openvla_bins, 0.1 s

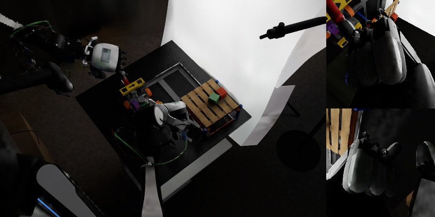R 35 104 1075, -13 75 65, -36 57 -74, 24, tips 37 96 70, 38 47 74, 23 74 6, 39 72 -7, 54 70 -20. L -185 -123 1247, 14 77 62, 98 -2 -19, 53, tips 34 -112 76, 35 -34 80, 19 -74 13, 34 -73 0, 48 -73 -14. Camera 1142, 0 -51 -86

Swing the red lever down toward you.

128 128 128 128 128 128 83 128 128 128 128 128 128 128 128 128 128 128 128 128 128 128 128 129 130 128 127 129 135 128 128 128 128 128 128 128 128 128 128 128 128 128 128 128
